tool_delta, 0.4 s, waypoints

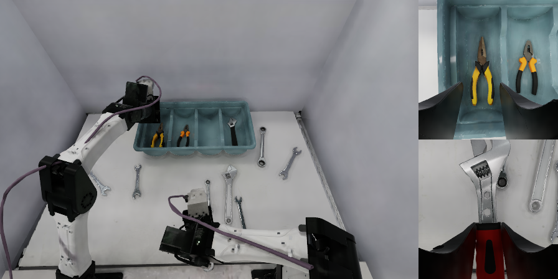R -21 718 209, -2 71 71, 98 -11 14, 33. L -235 622 607, 1 63 78, 100 -1 -1, 51. Camera 799, 0 79 62, 100 0 0

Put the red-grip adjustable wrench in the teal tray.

R552497460505508508467 L482499475501494499542
